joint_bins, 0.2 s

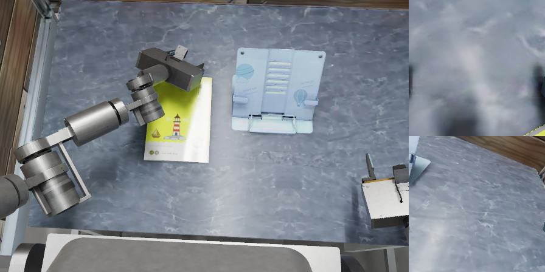R joints 58 -85 72 119 -48 -25 -153, 309 -407 155, 93 1 -36, 14 -94 31, 82. L joints -122 -107 149 -41 10 37 -46, 603 69 20, 62 -29 -73, -42 -91 1, 82. Camera 62 -11 957, 33 2 -94, 5 -100 0

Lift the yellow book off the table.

128 128 128 128 128 128 128 255 132 130 130 116 126 141 128 255
